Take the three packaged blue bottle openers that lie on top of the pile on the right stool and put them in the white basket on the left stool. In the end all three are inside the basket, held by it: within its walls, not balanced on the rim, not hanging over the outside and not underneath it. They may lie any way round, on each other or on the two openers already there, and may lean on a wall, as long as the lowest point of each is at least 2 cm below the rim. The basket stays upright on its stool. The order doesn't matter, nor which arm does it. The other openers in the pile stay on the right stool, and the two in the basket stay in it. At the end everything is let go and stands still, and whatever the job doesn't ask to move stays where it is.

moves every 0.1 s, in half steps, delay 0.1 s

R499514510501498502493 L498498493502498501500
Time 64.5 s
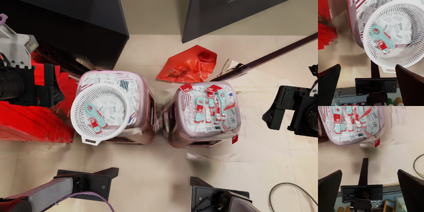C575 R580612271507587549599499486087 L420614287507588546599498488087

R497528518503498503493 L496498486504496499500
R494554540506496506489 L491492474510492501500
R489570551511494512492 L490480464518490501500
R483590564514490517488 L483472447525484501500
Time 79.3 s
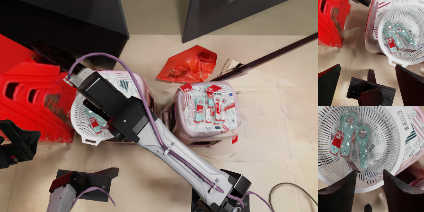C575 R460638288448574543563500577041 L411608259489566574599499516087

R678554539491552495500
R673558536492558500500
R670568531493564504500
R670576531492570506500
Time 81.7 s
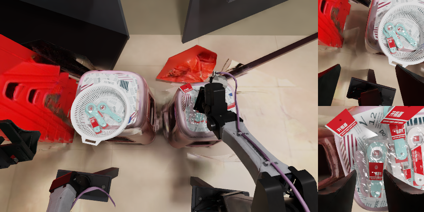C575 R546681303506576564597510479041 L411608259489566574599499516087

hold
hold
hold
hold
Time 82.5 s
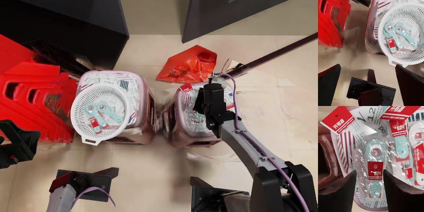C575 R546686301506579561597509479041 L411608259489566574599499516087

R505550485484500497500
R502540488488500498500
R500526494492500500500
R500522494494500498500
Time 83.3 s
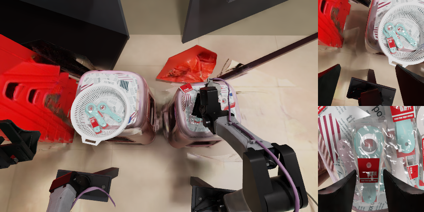C575 R547697297508586551597504478041 L411608259489566574599499516087

hold
hold
R499498504
hold
R499498504
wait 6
R501498502500500500460
R501498502500500500460
R499498502500500500472
R499498502500500500472
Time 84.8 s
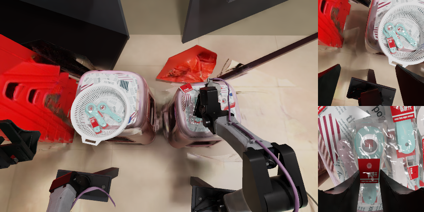C575 R547697297508586551597504477028 L411607259489566574599499516087

R499498502500500500472
R500482508506500502490
R498464514510500501490
R498430520520500502490
R495394530530500505490
R476352530540492506490
R459332525543484505490
R424342504531466501490
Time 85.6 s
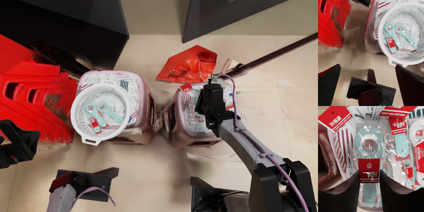C575 R545683302506578562597510479028 L411607259489566574599499516087

R389358487518450495490
R367372477511438493490
R359376474511434493490
R358376472510432495490
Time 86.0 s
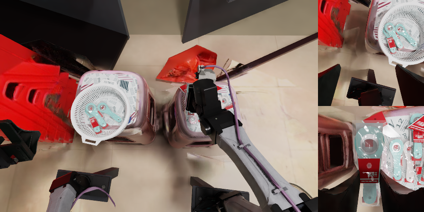C575 R529664300492574567600508503028 L411607259489566574599499516087

R357374469512430495490
R351382467512428495490
R346402464508426494490
R338436463502434492490
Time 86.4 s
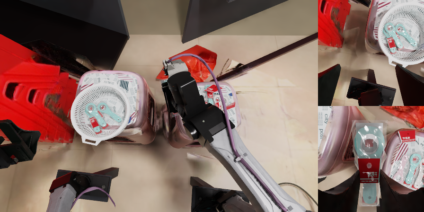C575 R506644297473572564593503537028 L411607259489566574599499516087

R334460460500440494490
R332480462499454498490
R334490462499464502490
R345504466497472503490
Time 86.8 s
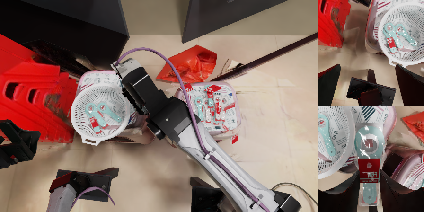C575 R478637292458573554579500562028 L411607259489566574599499516087

R359516468495478503490
R385518473495484503490
R405514475497488503490
R433506480498492501490
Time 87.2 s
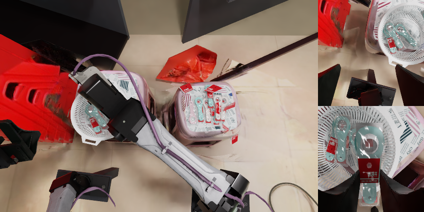C575 R455641288451573547570501572028 L411607259489566574599499516087

R454500486499494502490
R476498491
R490498493
R494498494
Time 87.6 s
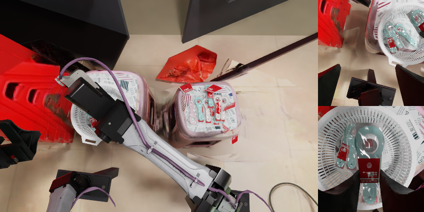C575 R448641287449573546568501574028 L411607259489566574599499516087

R496498493
R496500493
R496502493
R496500493
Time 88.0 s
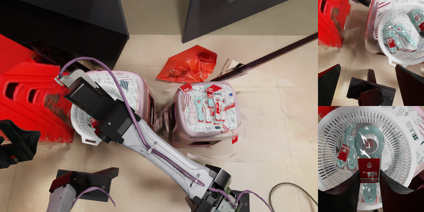C575 R448641287449573546568501574028 L411607259489566574599499516087

R497500495
hold
hold
hold
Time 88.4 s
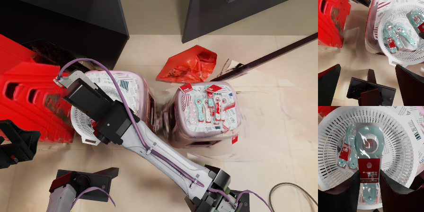C575 R447641286449573545567501574028 L411607259489566574599499516087

R498518501497500497490
R498536501495500494490
R495570503491500489490
R495592503488500486490
R497604503486500483490
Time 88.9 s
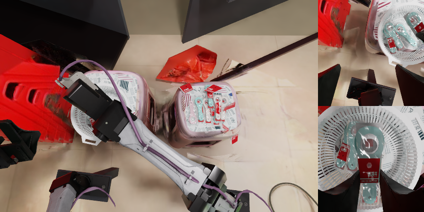C575 R446647287451576543568501574028 L411607259489566574599499516087

R499602502486500483490
R500580500489500486490
R502560499493500489490
R502542499494500494490
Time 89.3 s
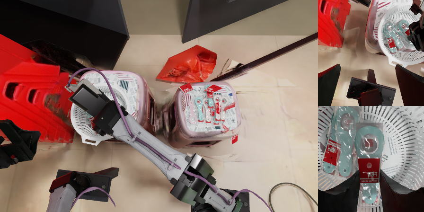C575 R446663287459583538568500574028 L411607259489566574599499516087

R502530501495500496490
R502520501
R500514500
R500506500
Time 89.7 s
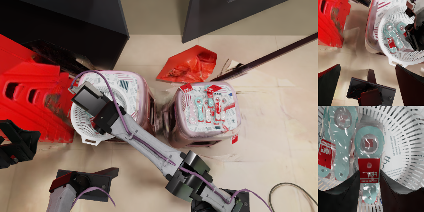C575 R447668287462585536568499573028 L411607259489566574599499516087

hold
R500502500500498500514
R500502500500498500514
R500502500500498500513
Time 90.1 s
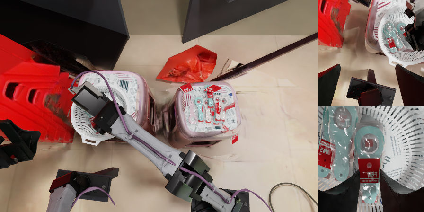C575 R447668287462585536568500573034 L411607259489566574599499516087

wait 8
R502502501
R502504501
R502502501
hold
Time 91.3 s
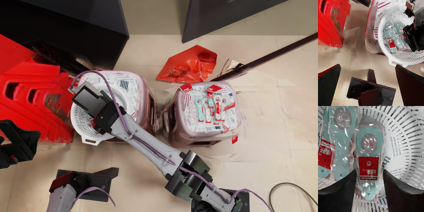C575 R446668287461585536568499574041 L411607259489566574599499516087

R502504499
hold
hold
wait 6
R500478500503500505500
